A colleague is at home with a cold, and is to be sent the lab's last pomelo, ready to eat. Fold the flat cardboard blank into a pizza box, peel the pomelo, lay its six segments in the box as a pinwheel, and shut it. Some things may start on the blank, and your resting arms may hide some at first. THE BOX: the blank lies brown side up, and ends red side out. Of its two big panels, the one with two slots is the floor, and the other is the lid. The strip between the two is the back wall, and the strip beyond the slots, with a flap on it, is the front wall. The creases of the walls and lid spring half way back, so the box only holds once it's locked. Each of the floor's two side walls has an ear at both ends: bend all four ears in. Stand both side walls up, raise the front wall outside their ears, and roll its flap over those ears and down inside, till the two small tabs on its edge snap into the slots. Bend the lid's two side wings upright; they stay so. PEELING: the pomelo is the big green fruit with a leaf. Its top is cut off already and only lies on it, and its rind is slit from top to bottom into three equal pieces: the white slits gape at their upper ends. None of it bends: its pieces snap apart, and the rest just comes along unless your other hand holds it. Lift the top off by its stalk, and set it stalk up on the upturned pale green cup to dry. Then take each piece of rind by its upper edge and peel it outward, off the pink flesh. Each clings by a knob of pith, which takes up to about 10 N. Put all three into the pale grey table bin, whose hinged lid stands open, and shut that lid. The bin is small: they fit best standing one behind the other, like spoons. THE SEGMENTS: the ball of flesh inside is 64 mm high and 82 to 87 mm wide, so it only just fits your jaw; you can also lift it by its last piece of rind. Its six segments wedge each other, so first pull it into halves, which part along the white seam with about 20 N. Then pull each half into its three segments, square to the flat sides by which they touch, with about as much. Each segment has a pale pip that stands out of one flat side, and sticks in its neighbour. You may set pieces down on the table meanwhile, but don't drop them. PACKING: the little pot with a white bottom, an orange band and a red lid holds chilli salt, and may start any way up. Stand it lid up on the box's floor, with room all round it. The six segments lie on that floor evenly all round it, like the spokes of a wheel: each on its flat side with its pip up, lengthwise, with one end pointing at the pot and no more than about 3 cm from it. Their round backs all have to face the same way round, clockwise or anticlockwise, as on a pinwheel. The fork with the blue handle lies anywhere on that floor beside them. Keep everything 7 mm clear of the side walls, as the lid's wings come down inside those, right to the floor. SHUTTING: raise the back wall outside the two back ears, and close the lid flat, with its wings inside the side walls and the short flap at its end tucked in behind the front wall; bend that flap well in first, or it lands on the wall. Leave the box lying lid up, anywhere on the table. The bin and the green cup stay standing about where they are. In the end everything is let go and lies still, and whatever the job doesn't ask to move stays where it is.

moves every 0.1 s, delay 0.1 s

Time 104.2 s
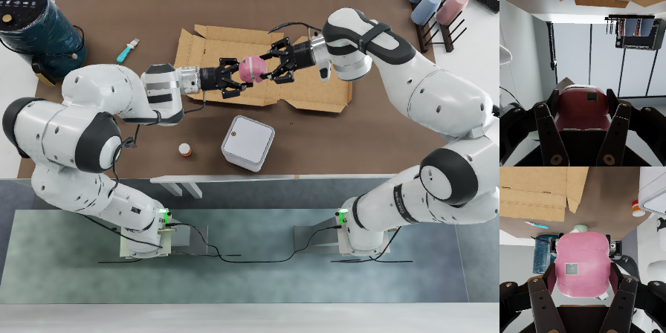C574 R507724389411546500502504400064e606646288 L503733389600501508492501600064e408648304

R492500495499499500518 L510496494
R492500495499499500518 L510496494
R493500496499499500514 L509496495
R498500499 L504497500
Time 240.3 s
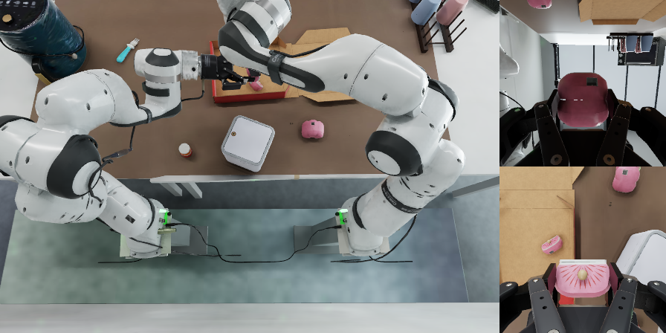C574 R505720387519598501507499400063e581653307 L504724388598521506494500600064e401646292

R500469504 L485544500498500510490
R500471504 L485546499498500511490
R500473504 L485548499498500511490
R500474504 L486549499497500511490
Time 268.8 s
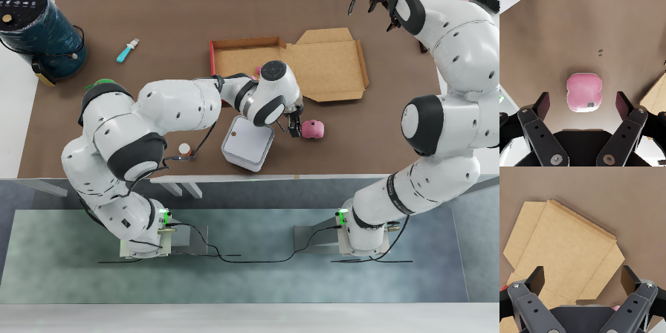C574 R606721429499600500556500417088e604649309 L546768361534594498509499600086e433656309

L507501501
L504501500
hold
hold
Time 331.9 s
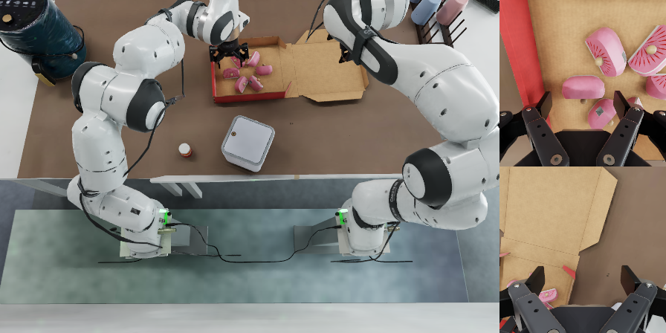C574 R568721401500600500533500406087e599646285 L481774424501599489600500508081e424667334

L500452502
L501462501
L494469489
L487475477496501500500
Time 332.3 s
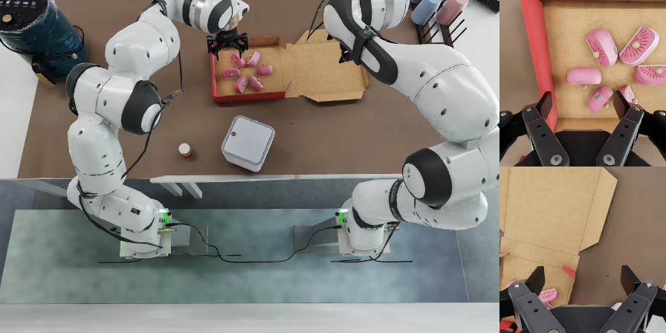C574 R568721401500600500533500406087e599646285 L481762425501599489600500508081e423663330

L480476466495501500500
L475477458495501499495
L472477454495501499495
L470479450495502498500
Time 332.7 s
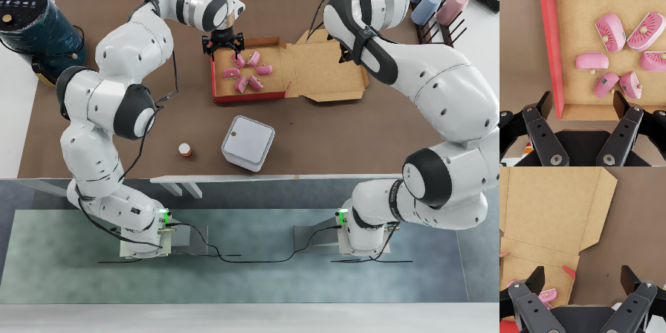C574 R568721401500600500533500406087e599646285 L476757419500599486600501509078e420660326

L477484460496502498500
L477485460496502498500
L477485459496502499500
L475484456495502499500
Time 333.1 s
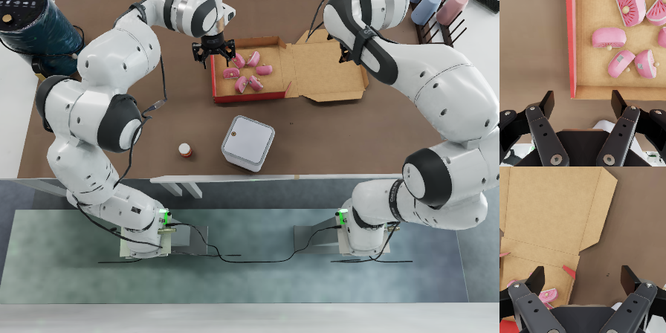C574 R568721401500600500533500406087e599646285 L469753408500598483600501509076e416654317

L480486465496502498500
L479485464496502498500
L477485461496502498500
L474484456496502498500
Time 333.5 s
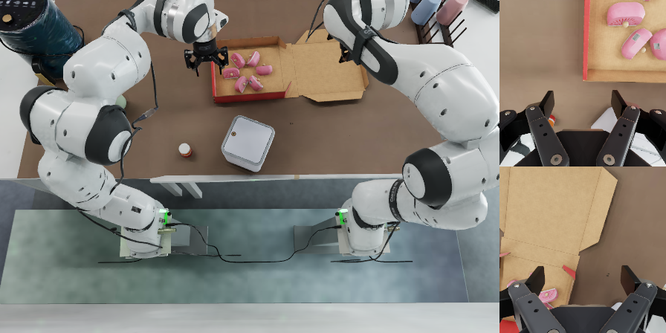C574 R568721401500600500533500406087e599646285 L464750398500598479600502509076e412650309

L480486465497502497500
L479487462497502497494
L478490459497502497494
L476492454497502497495
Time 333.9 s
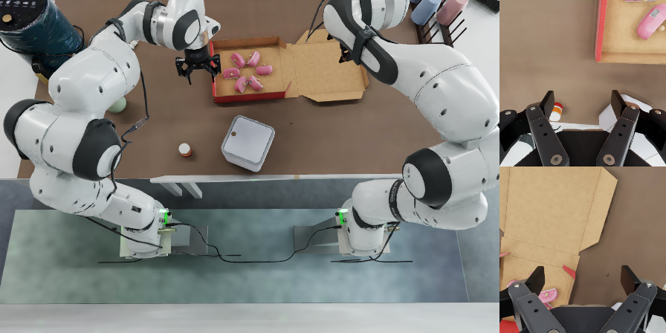C574 R568721401500600500533500406087e599646285 L457747388500597476600502509070e408647299

L481493463498502497500
L482495461498502497500
L482497459499502497500
L480500454499502497500
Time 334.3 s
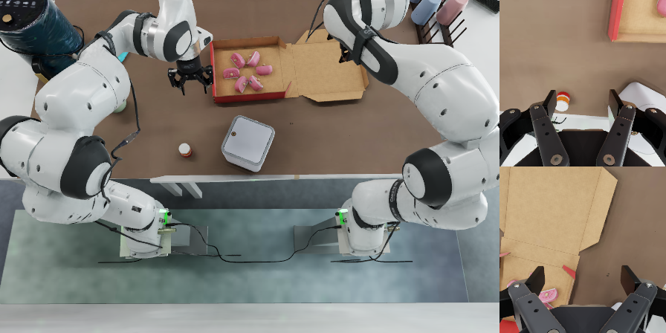C574 R568721401500600500533500406087e599646285 L453747378500597475600502508071e405646290

L484499463499502497500
L484500462500501497500
L484502461500501497500
L483504456501501496500
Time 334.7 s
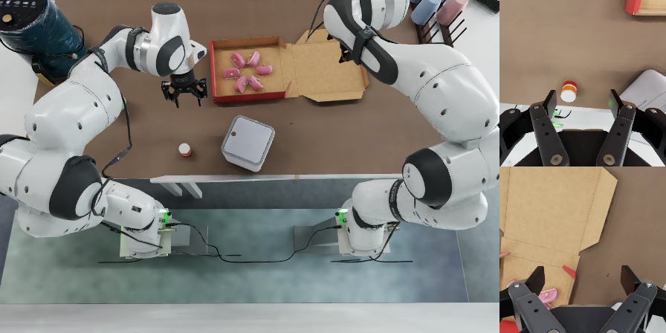C574 R568721401500600500533500406087e599646285 L448748367499596473600503508071e402646281

L487502466501502496500
L488505465502502496500
L488508464502502496500
L489511463502502496500
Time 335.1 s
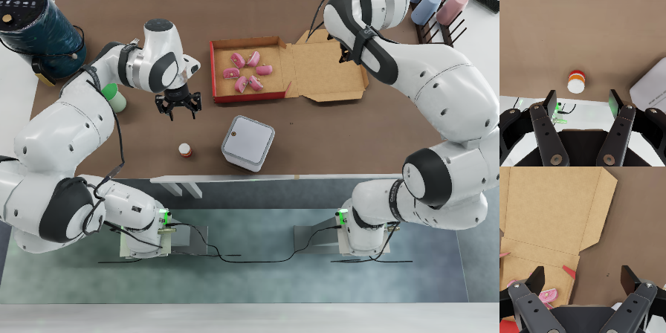C574 R568721401500600500533500406087e599646285 L442752356499596472600504508071e398647270

L492517466502502496500
L495519471502502496500
L498520477502502496500
L501514484502502496500
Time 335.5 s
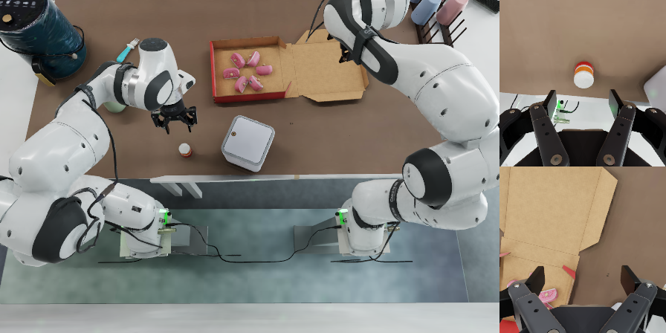C574 R568721401500600500533500406087e599646285 L439758347499596473600503509071e396648263

L503512489502502496500
L505509492502502497500
L506508494501503497500
L506506495501503497500
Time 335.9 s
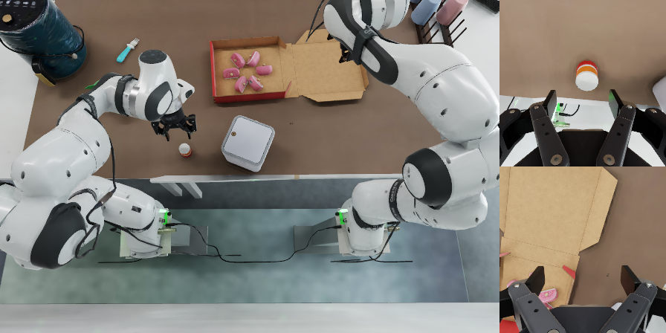C574 R568721401500600500533500406087e599646285 L438763344499596473600503509071e396649261

L506505496501502496500
L507505497501502496500
L507505497501502496500
L507505497501503497500
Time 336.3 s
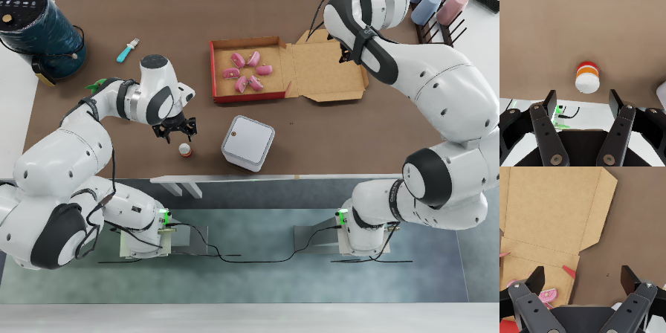C574 R568721401500600500533500406087e599646285 L438766343500596474600503509071e396649261

L507502497501503497500
L507500498500503497500
L507498499500503497500
L507497500500502496500
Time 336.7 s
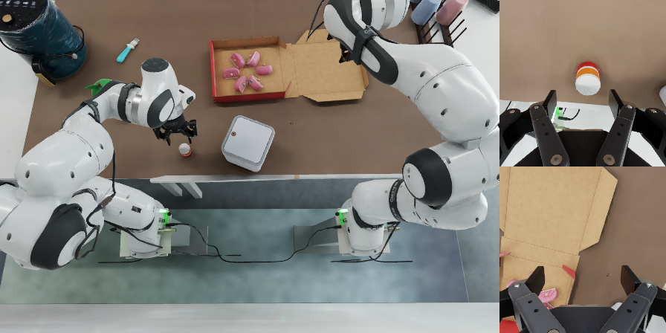C574 R568721401500600500533500406087e599646285 L438767342499597474600503509071e396649261

L507496500500502496500
L507496500500502496500
L506497500500503497500
L506497501500503497500
L506497501500503497500
L506497501500502497500
L506497501500502497500
L506497501500502497500
L506497501500502497500
L506497501500502497500
L506497501500502497500
L504497500
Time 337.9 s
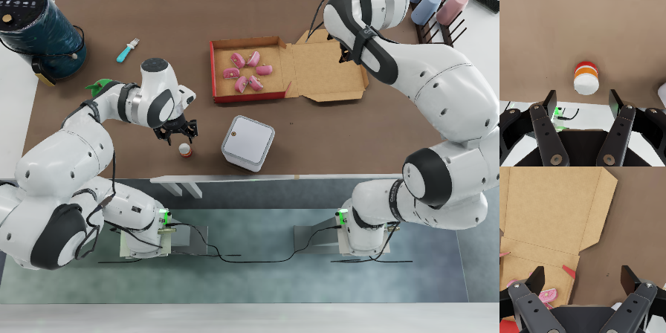C574 R568721401500600500533500406087e599646285 L439767342501596474600502508071e396649261

L503497500
L502497501
L502497501
L502497501
L502497501
L502497501
L502497501
L501497501
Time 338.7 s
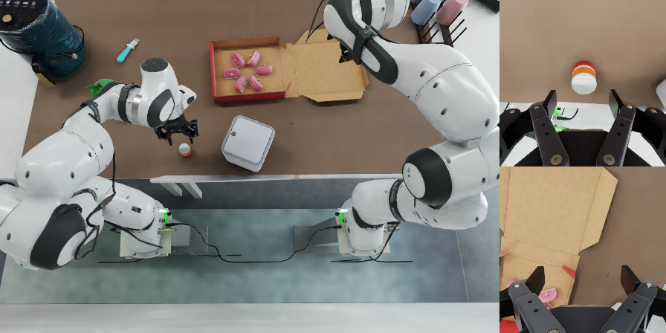C574 R568721401500600500533500406087e599646285 L439767342501596474600501507071e396649261

L500498501
L500498500
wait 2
L499505498
L499511496
L499517494
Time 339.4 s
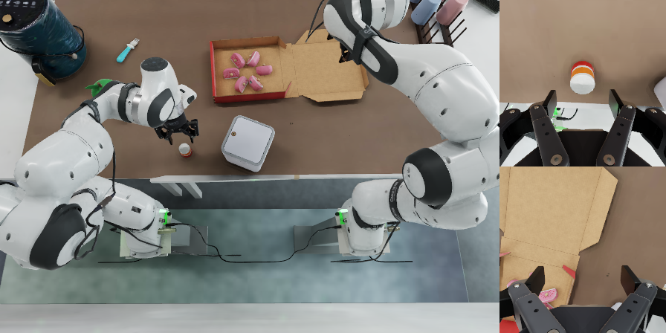C574 R568721401500600500533500406087e599646285 L440767343502597474600500507071e395649261

L499522493
L498525492
L498526492
L499527493
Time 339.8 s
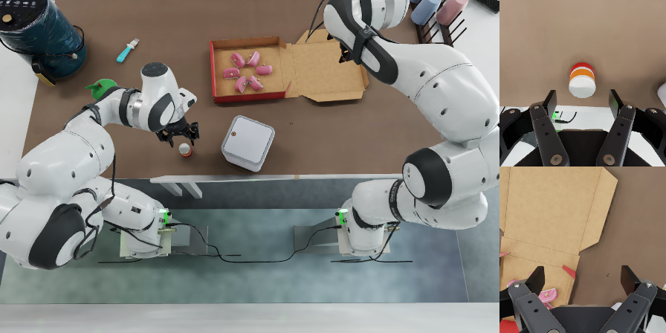C574 R568721401500600500533500406087e599646285 L440771341503597475600499507071e395649262

L499527493
L499521495
L499515496
L500510497
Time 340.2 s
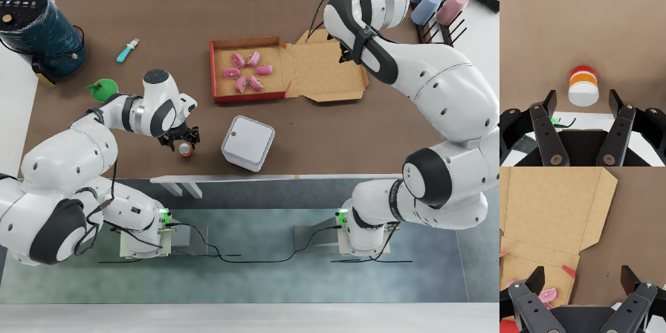C574 R568721401500600500533500406087e599646285 L440776340503597474600499507071e396648264

L500507498
L500506498500501501460
L499505499500500501460
L499505499500500501460
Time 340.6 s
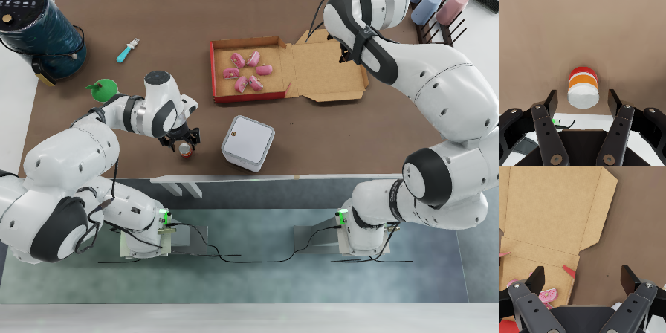C574 R568721401500600500533500406087e599646285 L440777340503597474600499507060e396648265

L499504498500500501460
L499505498500500501460
L499505498500500501460
L499505498500500501460
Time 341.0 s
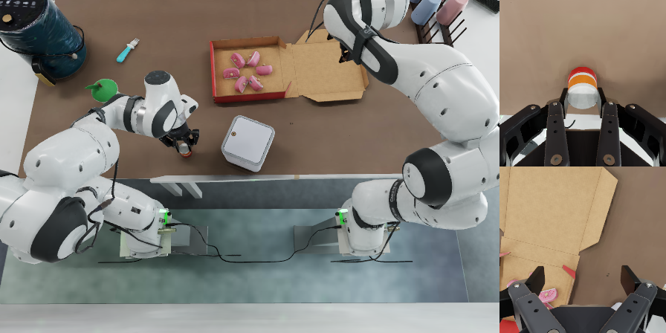C574 R568721401500600500533500406087e599646285 L440777340503597474600499507040e396648265

L499505498
L499505498
L499505498
L499505498
L499505498
L499505498
L499505498
L499505498
L499490501
L499475503
L499460505
L498460506
L497458515
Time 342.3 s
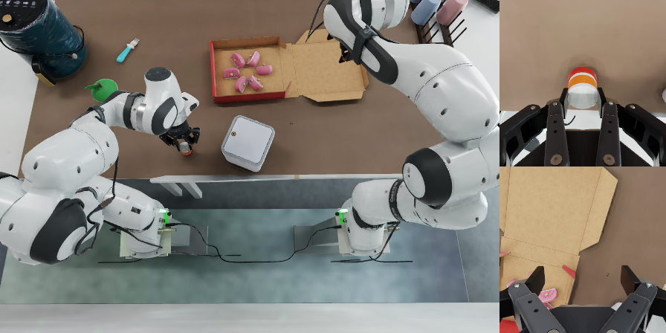C574 R568721401500600500533500406087e599646285 L442771341503596473600498506040e396648263

L495459522
L494458529
L492465526500499503490
R496501499499501505500 L491466529499500503490
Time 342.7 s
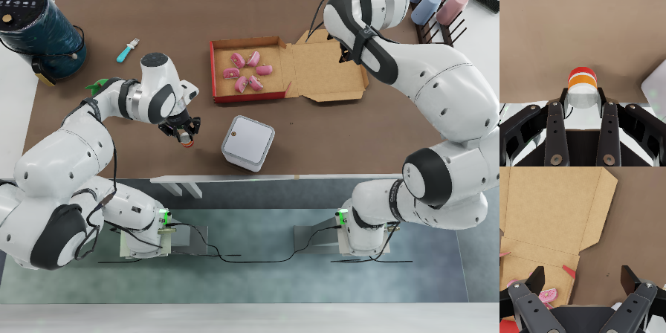C574 R568721401500600500533500406087e600646285 L444762346505597475600496507040e396649261

R493501498498501510500 L492466531498500504490
R489502498497502515500 L493464535498500504490
R491503498498501513500 L492471531498500504490
R491504497498501514500 L498473532498500500490
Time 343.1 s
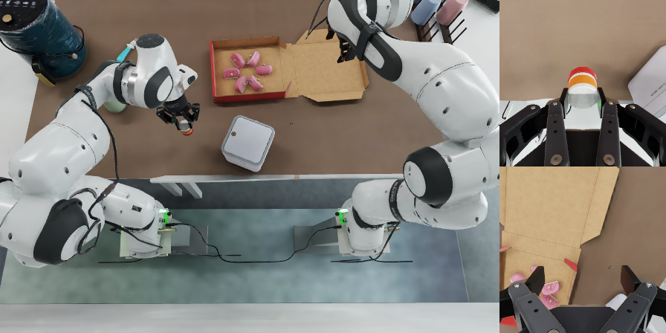C574 R566721401490599498531501405087e600646286 L445751354506597477600495507040e397648264

R488505496497501516500 L503473533498500496490
R486506495497501518500 L508471535498501492490
R491506496498500514500 L506477526497500493490
R489506496498501516500 L514479524497500488490
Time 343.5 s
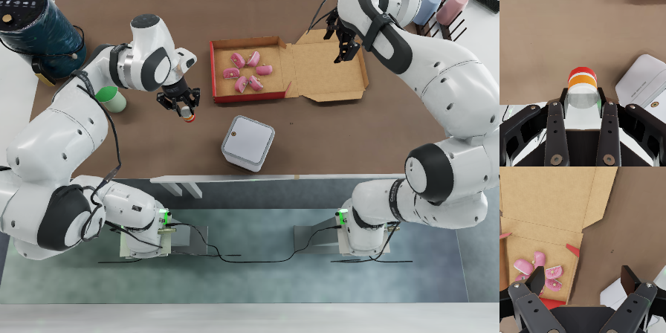C574 R563721400476597494528501404087e601646286 L448744363513597478599489507040e398647269

R485506495498501520500 L522481524498500483490
R487505496498501517500 L517485519498500486490
R488506496498502519494 L520487519499500483490
R485506496497502522494 L526488520500500480490
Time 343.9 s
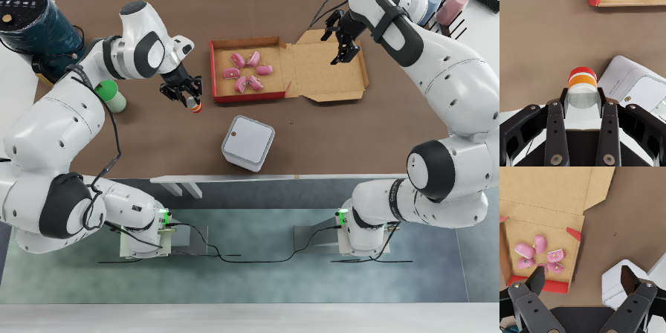C574 R560722400462592492527502404087e602646287 L454740367526594477596475507040e398646273

R483506495497503526493 L532489521501500476490
R483507494496503527500 L534490521501500475490
R484507494496503527500 L534491521501500475490
R483506494496503527500 L534492520501501475490
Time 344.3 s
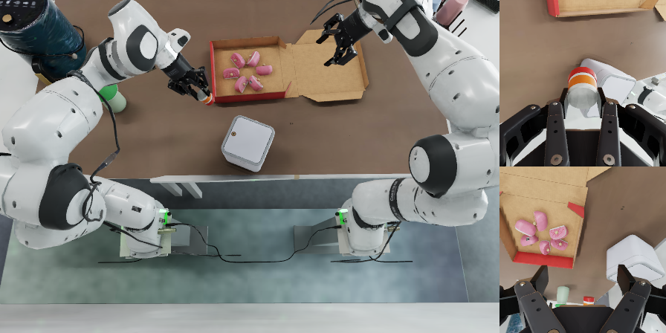C574 R555723399440580489523504403080e604646289 L464736372549584478587451506040e398646276

R482505494496503527500 L534492520501501475490
R482505494496504528500 L535492520501501474490
R483505494496504528495 L535492520501500474490
R484505495496504528495 L535492521501500474490
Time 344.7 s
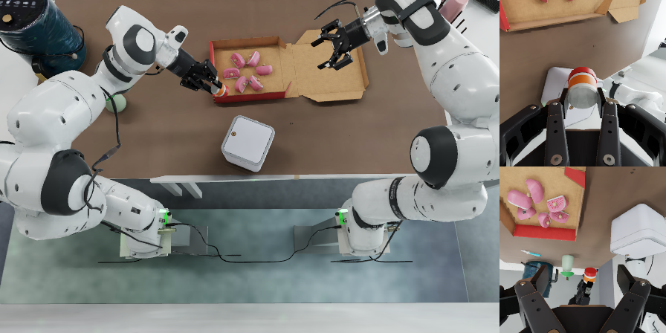C574 R549724397421560487519503402080e605646292 L475733377571567479569428505040e398646283

R484505495496505528493 L535492521501501475490
R484505496496505528500 L535491521501501475490
R483505496496505527500 L536489520501502474490
R482505496497505527500 L536488520501502473490
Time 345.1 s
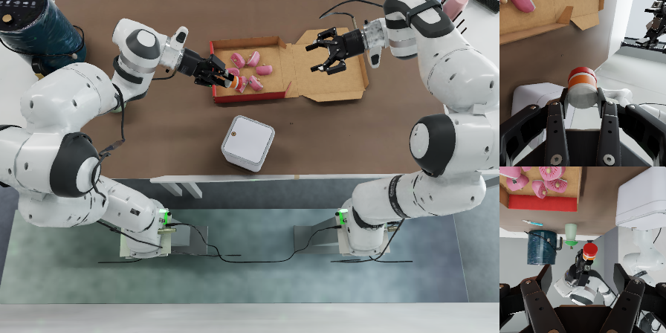C574 R544724396406531487514501401073e606647299 L487731383589543482544410503040e401646293

R475504496497506527500 L536488520501503473490
R469504496497506527500 L536488521501503473490
R465504496498505520500 L534489521501503475490
R466504496499504512500 L530491519501502478490
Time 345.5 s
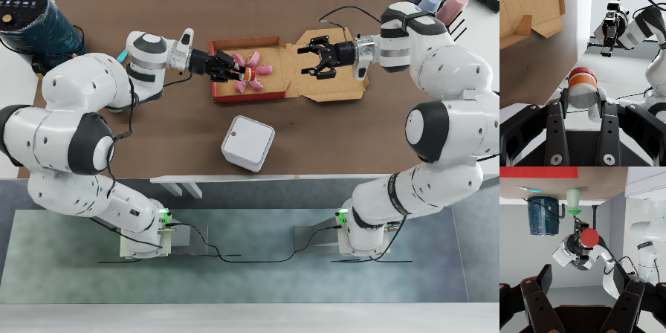C574 R536725395401508489511500401073e605648305 L497728387597520483520402502040e406648302

R469502497500503507500 L525492516501502481490
R479498498501503504500 L517493511501503487490
R483499499502503502500 L510493506501503492490
R486501501502504501500 L505493503500503496490
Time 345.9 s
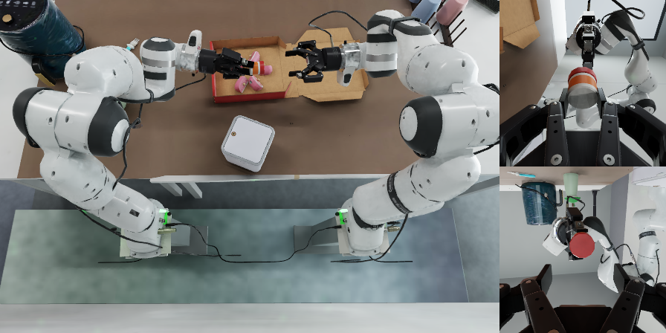C574 R527725393401500488512498401073e603650309 L504727392598503483503400500040e410651312

R486502501502505500500 L503492501500502497490
R487503501502504500500 L502492500500502497490
R487503500502504500500 L502493499499502498490
R489502501502504500500 L502493499499502498490
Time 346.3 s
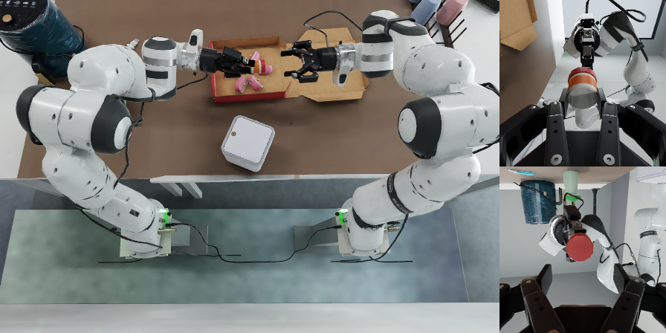C574 R523725393401499488512498401073e602650309 L504727392598502483502400500040e411651313

R489503501502504500500 L502493499499502498490
R489503501502504500500 L502493499499502498490
R492503502502505500500 L502493499499502498490
R495503502502505500500 L502494499499502498490
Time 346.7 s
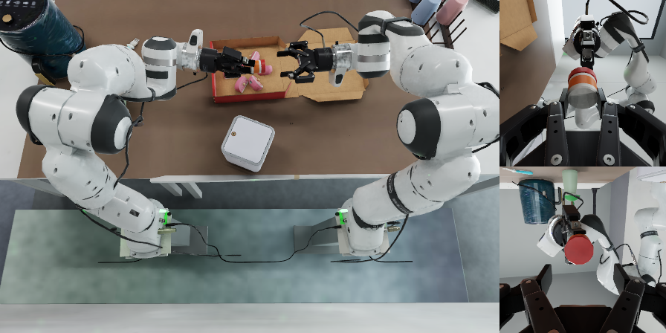C574 R520725393401499489512498401073e602650309 L504727392598501482501400500040e411651313

R498503502502504500500 L501495499
R499503502502504500500 L501497500
R499503502502504500500
R499503502502504500500
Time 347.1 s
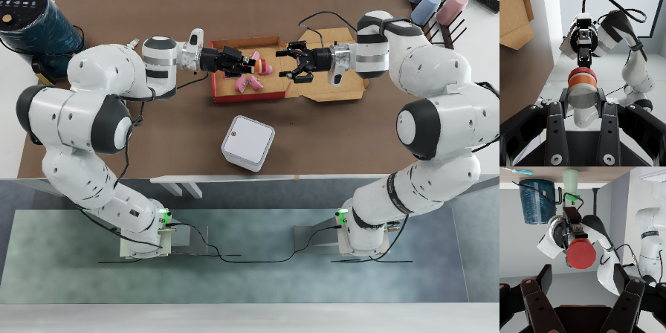C574 R520725393401499489511498401073e602650309 L504726392598501482500400499040e411651313

R499503502502504500500
R499503502502504500500
R500503501501504500500
R501502499
R502500498
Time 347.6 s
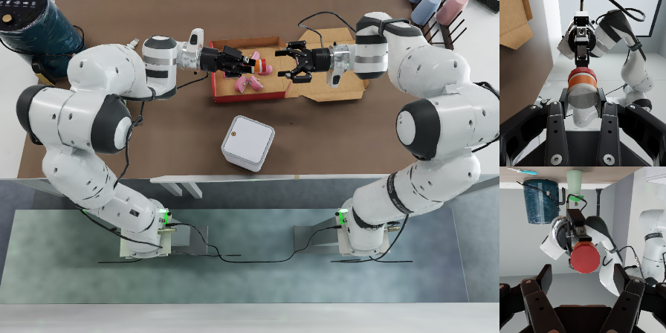C574 R519726394400499491509500400073e601650309 L505725392598500481500400499040e411652313

R503498498
R503498499
R503497499
R503497499
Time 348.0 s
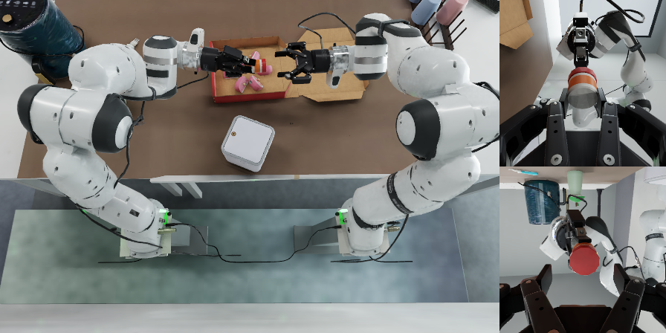C574 R519726394400499492508499400073e601650309 L505725392598500481500400500040e411652314

R503497499
R503497499
R494497498
R485497496
R479498495
R477498494
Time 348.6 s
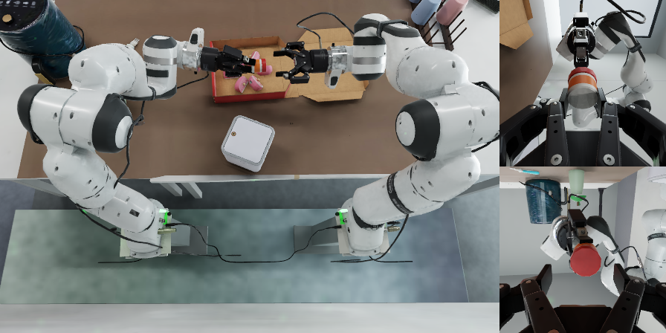C574 R516726394400499493507499400073e601650309 L505725392598500481500400501040e411652314

R478498494
R480498495
R484498496
R487498497
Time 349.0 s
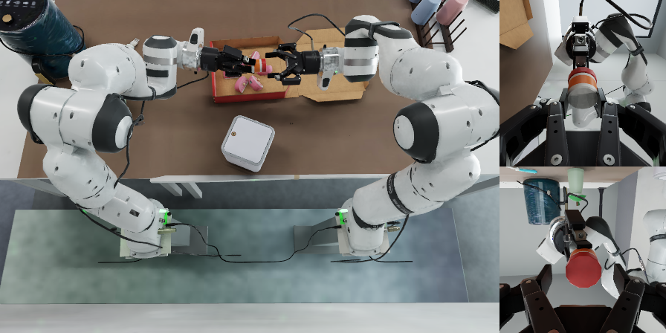C574 R510726393400499493507499400073e600650309 L505725392598500481500400501040e411652314

R492497499
R495497499
R497497500
R498497500
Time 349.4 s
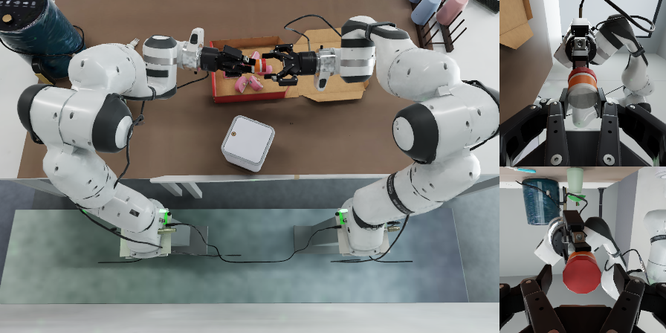C574 R508726392400499493507499400073e599650309 L505725392598500481500400501040e411652314

R498497500501499499460
R498497500501499499460
R498497500501499499460
R498497500501499499460
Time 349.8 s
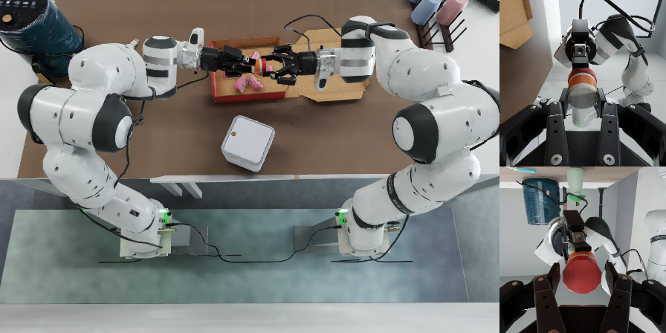C574 R508726392400499493507499400049e599650309 L505725392598500481500400501040e411652314

R498497499501499499460
R498497499501499499460
R498497499501499499460
R498497499
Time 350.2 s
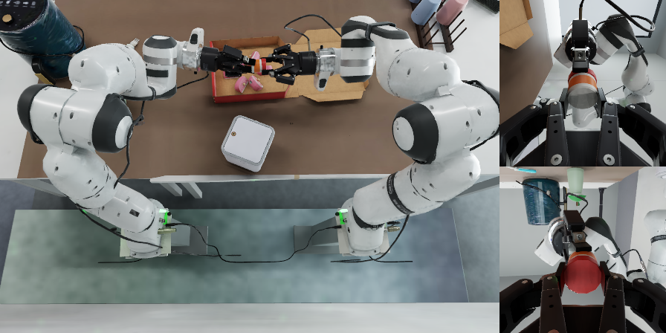C574 R508726392400499493507499400042e599650308 L505725392598500481500400501040e411652314

R498497499
R498497499
R498498499
R499498499
R499499499 L501502499
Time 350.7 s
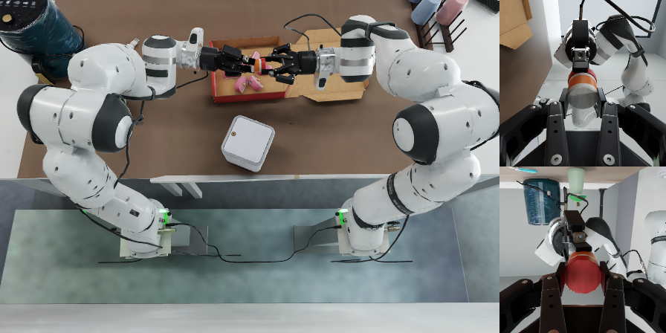C574 R508726393400500493507500400042e599649308 L504725392598500481500400500040e411652314

L501502499
L501502499
L501502499500500500525
L501502499500500500525
L501502499500500500525
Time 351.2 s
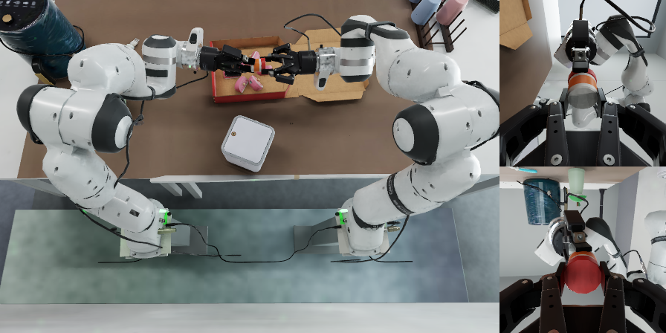C574 R508726393400500493507500400042e599649308 L504725392598500481500400500048e411652314

L501502499500500500517
R503502500 L501502499
R505503501 L501502499
R505503501 L500502500
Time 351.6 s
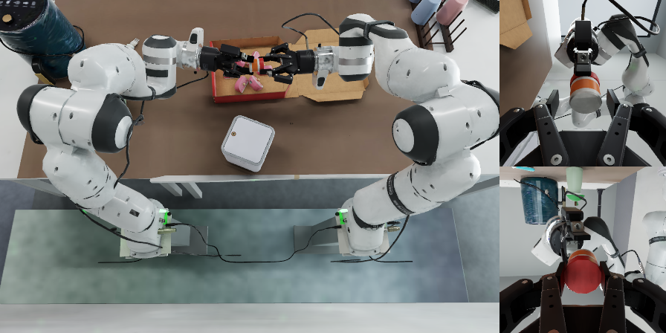C574 R507725392400500492508501400042e599649308 L505725392598499481500400500065e411652314

R504502500 L500502500
R502502499
R502502499
R501502499
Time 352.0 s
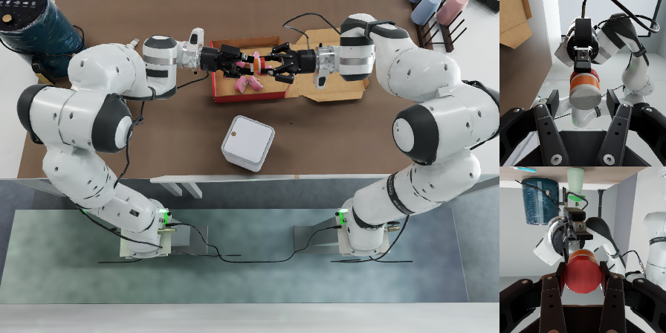C574 R507725393400500492508501400042e599649308 L504725392598500481500400501065e411652314

R501502499
R501502499
R501502499
R501502499 L485501504
R501502499 L470501507
L456501509
L460500505
L458502505502503503500
L458504505503504506500
